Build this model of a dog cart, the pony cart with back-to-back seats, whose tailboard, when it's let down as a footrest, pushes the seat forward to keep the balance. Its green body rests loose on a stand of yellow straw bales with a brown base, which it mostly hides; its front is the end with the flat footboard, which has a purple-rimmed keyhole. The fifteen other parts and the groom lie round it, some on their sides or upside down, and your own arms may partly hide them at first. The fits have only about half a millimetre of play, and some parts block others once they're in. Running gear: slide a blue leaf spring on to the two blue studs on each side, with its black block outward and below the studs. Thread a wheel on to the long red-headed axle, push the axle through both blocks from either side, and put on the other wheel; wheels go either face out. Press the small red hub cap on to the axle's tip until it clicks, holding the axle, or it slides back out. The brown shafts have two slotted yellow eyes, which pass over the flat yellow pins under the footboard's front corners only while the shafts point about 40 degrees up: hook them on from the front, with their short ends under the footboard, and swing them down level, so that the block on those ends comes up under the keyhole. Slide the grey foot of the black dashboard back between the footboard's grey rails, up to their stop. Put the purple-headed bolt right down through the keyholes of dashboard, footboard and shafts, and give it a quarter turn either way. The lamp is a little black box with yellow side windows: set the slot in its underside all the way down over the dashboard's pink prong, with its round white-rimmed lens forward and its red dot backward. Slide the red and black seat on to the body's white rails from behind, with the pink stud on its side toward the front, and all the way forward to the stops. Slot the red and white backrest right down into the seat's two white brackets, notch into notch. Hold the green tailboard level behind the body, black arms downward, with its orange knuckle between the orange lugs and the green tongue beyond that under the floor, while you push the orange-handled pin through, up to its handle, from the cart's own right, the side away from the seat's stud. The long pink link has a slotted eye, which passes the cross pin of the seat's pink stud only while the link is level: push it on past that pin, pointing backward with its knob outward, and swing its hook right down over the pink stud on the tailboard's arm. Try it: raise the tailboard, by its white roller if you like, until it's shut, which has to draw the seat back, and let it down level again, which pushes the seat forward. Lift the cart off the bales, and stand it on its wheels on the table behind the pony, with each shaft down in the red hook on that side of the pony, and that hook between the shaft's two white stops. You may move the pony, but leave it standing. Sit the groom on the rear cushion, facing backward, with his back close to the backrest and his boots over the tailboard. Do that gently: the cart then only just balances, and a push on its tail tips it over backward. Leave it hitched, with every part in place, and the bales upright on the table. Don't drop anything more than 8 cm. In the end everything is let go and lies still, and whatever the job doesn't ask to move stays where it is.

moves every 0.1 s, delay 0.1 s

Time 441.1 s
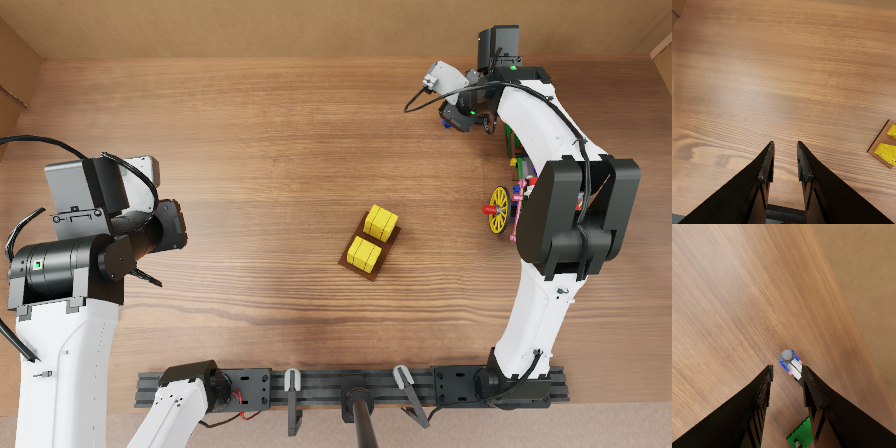C571 R556672376483586548553468578032 L431639302491585552599500517025

hold
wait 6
R503506503
R505512506501499500500
R505512505
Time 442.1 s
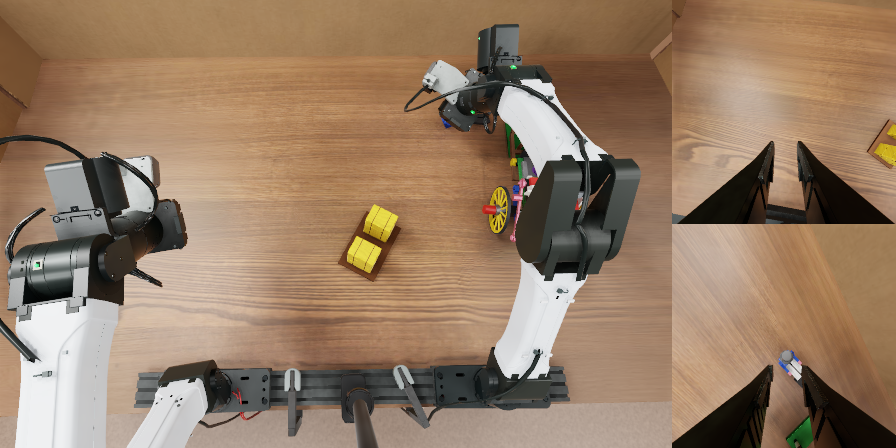C571 R556672376482586548553467578032 L431639302491585552599500517025

R504514505
R503513505
R503514505
R503512505
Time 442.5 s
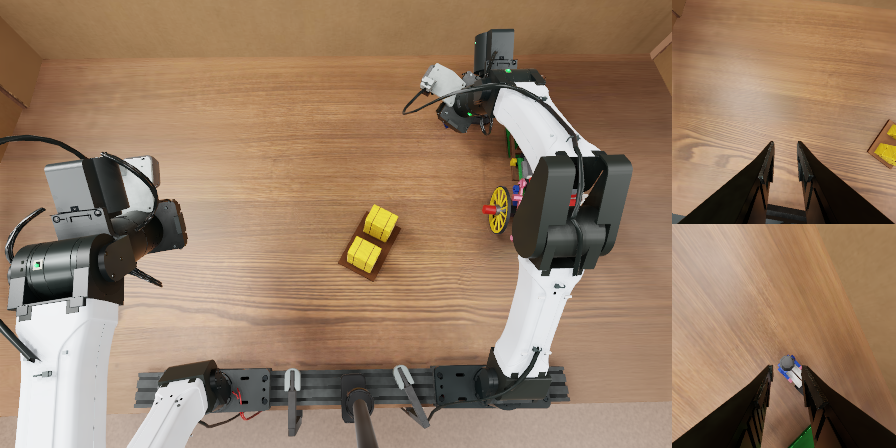C571 R556676378482586548553467579032 L431639302491585552599500517025

R502510505
R501508506
R500508506501499501500
R500507506
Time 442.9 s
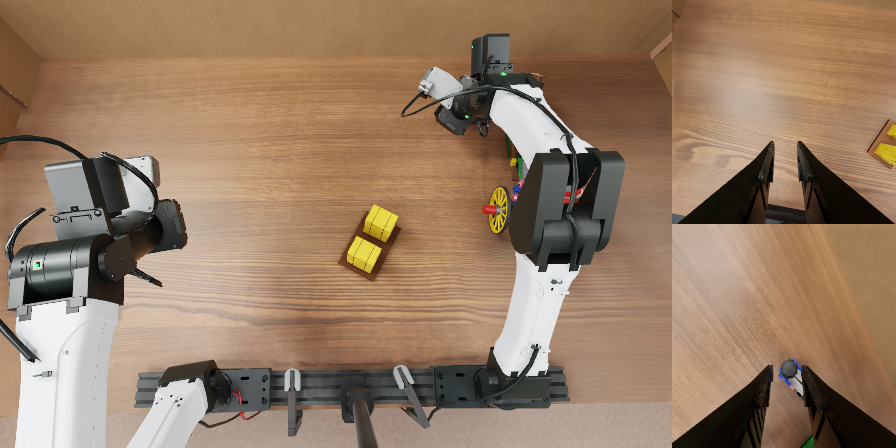C571 R556680379482586547553468579032 L431639302491585552599500517025

R500505504
R501502503
R501501503
R501500503
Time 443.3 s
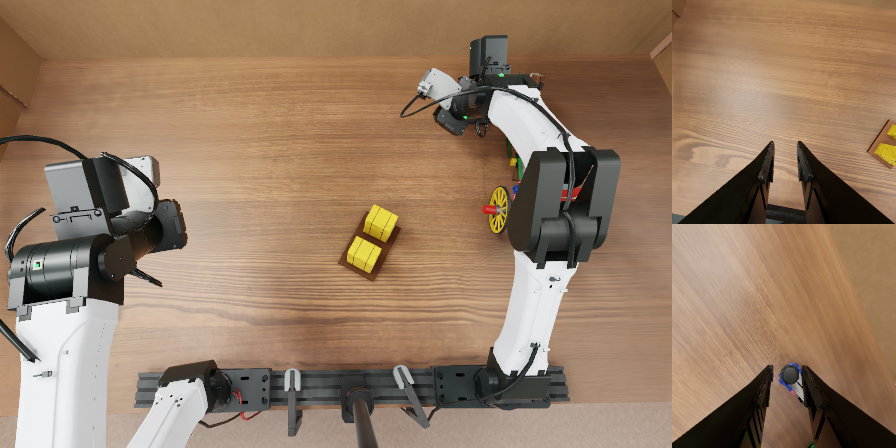C571 R555681379481586547553468579032 L431639302491585552599500517025

R501500503
R501501502
R501501501
R502501500
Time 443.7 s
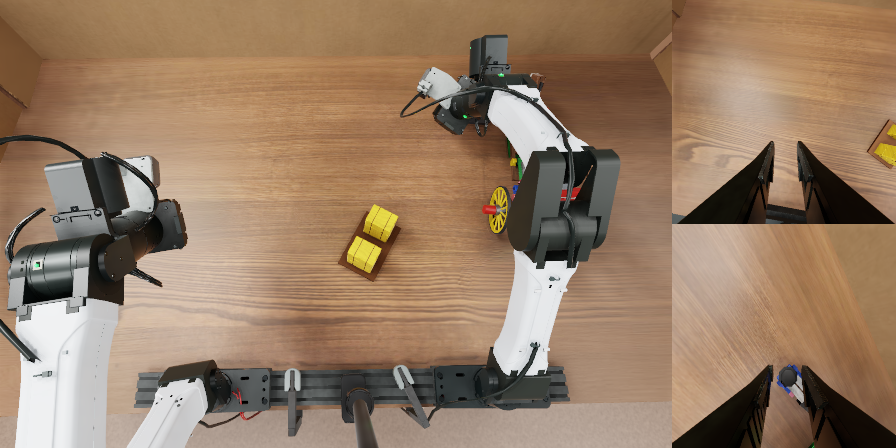C571 R555681380481586548552468579032 L431639302491585552599500517025

hold
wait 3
R500500499500500500468
R500500500500500500468
R500501499500500500487
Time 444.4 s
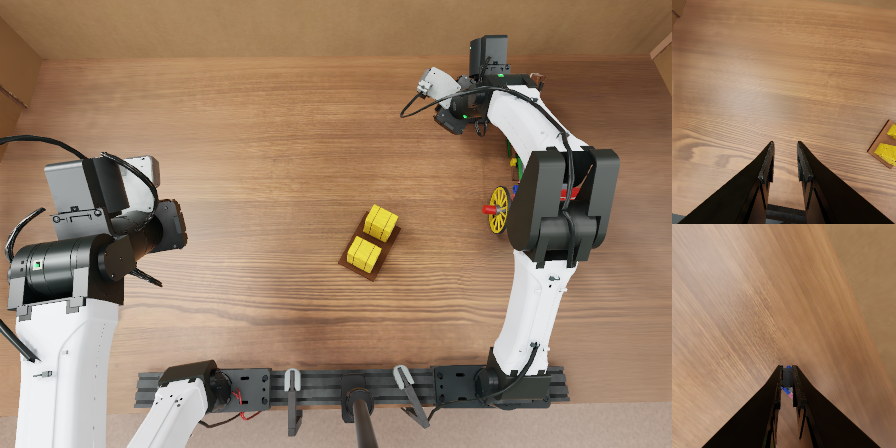C571 R555681380481586548552467579013 L431639302491585552599500517025

R500501499500500500488
R500501499500500500488
hold
hold
R500501498
R500501498
R500501498
R500501498
R500501498
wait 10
R501489499
R501477499
R505458497502504501490
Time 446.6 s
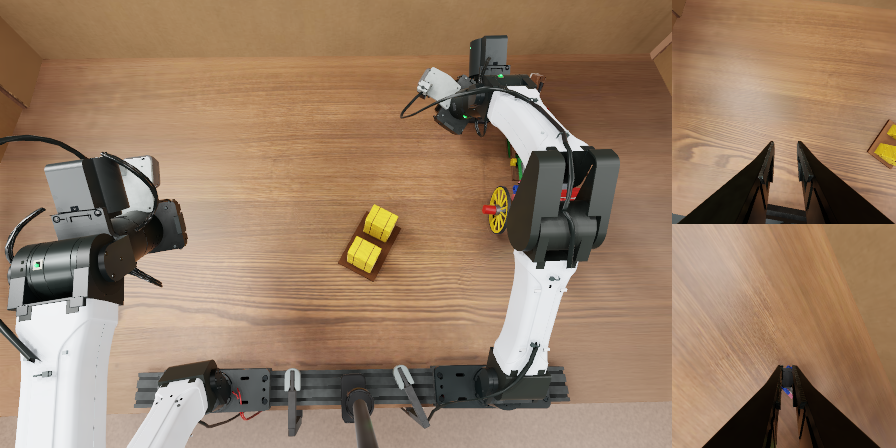C571 R555681379481586548551468579013 L431639302491585552599500517025

R509440498505508502490
R515424495509515503490
R514430501511514502490
R520428495511518502490
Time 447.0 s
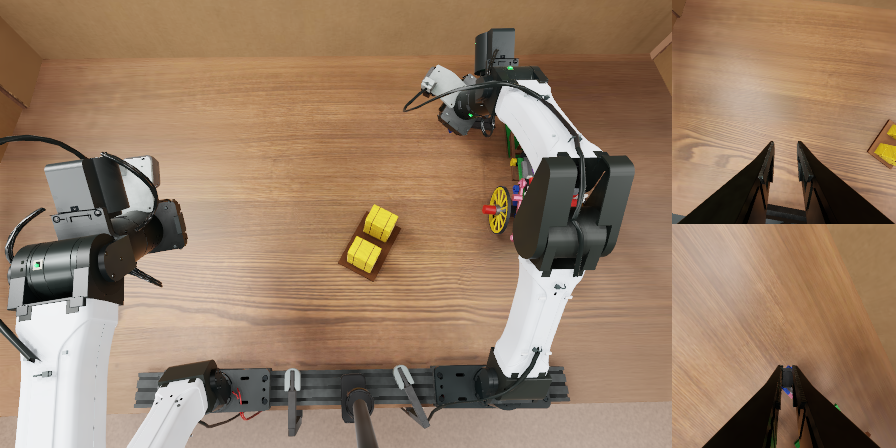C571 R556672374481587545556472578013 L431639302491585552599500517025

R525439486509523503490
R530444478507527504490
R532443477508530504490
R532442479510531504490
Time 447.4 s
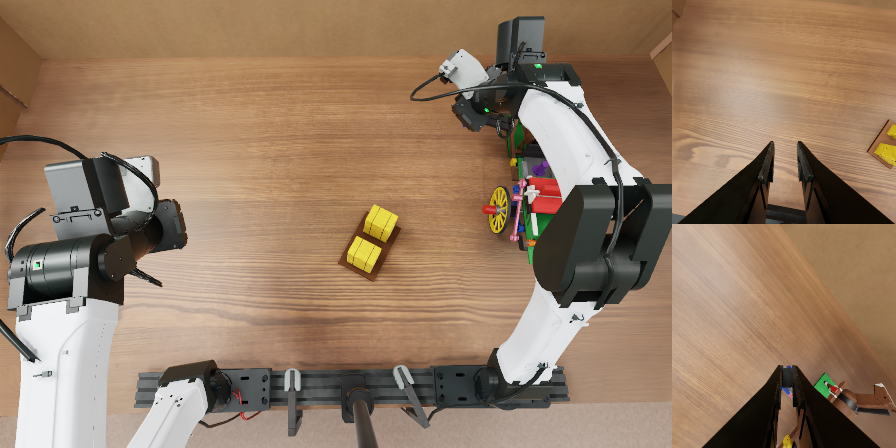C571 R560658368487584552570471565013 L431639302491585552599500517025

R532447477510531504490
R532451476510531504490
R533455476509532504490
R533456475510532504490
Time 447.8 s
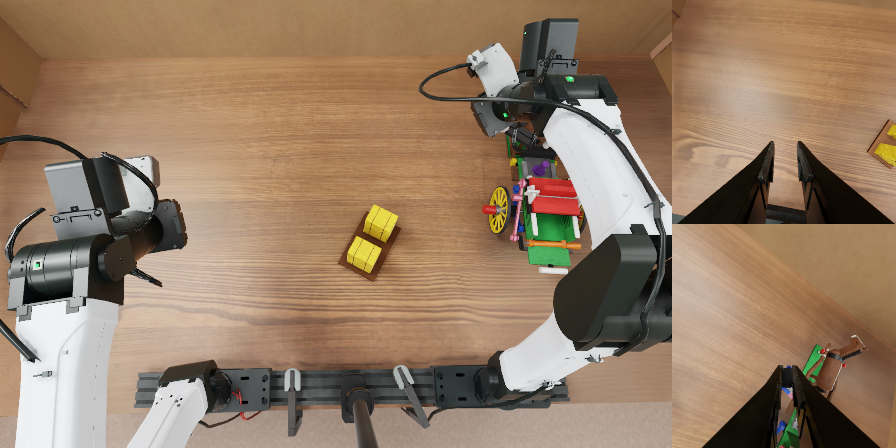C571 R567647360498581558586472543013 L431639302491585552599500517025

R533459474509532504490
R533461472509532504490
R533464472510532504490
R533466471510532504490
